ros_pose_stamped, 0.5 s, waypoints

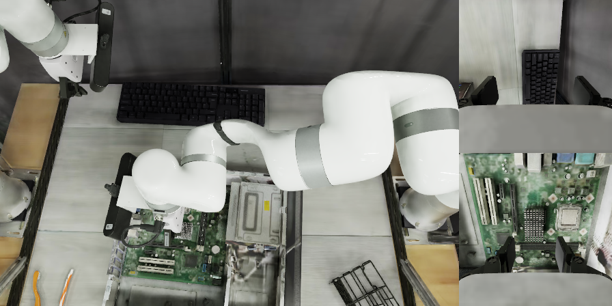R -72 82 115, 0 0 -100, 100 -8 0, 55. L 225 303 260, 26 0 -96, 96 0 26, 88. Camera -312 -37 973, 43 0 -90, 2 -100 1
right_pose: {position: {x: -0.0719, y: 0.0818, z: 0.1152}, orientation: {x: 0.735, y: 0.678, z: 0.000, w: 0.001}}
right_gripper: {position: 0.0545}
left_pose: {position: {x: 0.2250, y: 0.3034, z: 0.2604}, orientation: {x: 0.700, y: 0.702, z: 0.094, w: 0.094}}
left_gripper: {position: 0.0883}

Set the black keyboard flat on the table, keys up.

right_pose: {position: {x: -0.0572, y: -0.0036, z: 0.2044}, orientation: {x: 0.736, y: 0.677, z: 0.000, w: 0.000}}
right_gripper: {position: 0.0561}
left_pose: {position: {x: 0.2249, y: 0.3034, z: 0.2605}, orientation: {x: 0.699, y: 0.702, z: 0.094, w: 0.093}}
left_gripper: {position: 0.0888}
